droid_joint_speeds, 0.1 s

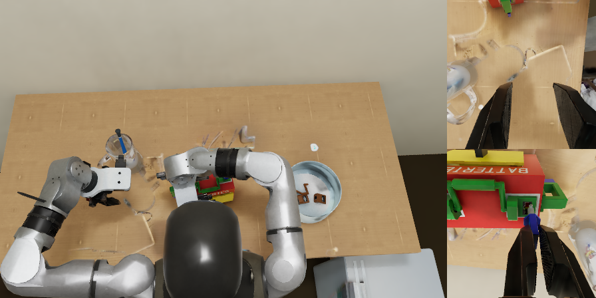R joints -109 -19 89 11 -3 -18 72, 252 60 155, 16 3 -99, -18 98 0, 6. L joints -96 106 -88 -18 -36 16 -76, 211 213 193, -1 -34 -94, -100 -1 1, 36. Camera -42 -15 1046, 39 -3 -92, -4 -100 1

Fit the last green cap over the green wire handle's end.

[0.00, 0.00, 0.00, -0.01, 0.00, 0.01, 0.00, 1.00, 0.00, 0.00, 0.00, 0.00, 0.00, 0.00, 0.00, 0.56]
